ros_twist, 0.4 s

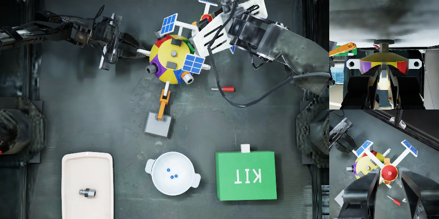R 234 -77 283, 47 36 -80, 53 -85 -6, 24. L 226 78 63, -22 -93 -29, 97 -23 0, 8. Camera -2 2 907, 8 1 -100, 0 -100 -1

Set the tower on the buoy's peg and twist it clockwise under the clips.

right_twist: {linear: {x: -0.043, y: 0.097, z: -0.130}, angular: {x: -0.18, y: -0.07, z: 0.51}}
right_gripper: {position: 0.000}
left_twist: {linear: {x: 0.000, y: 0.000, z: 0.000}, angular: {x: 0.00, y: 0.00, z: 0.00}}
left_gripper: {position: 0.000}
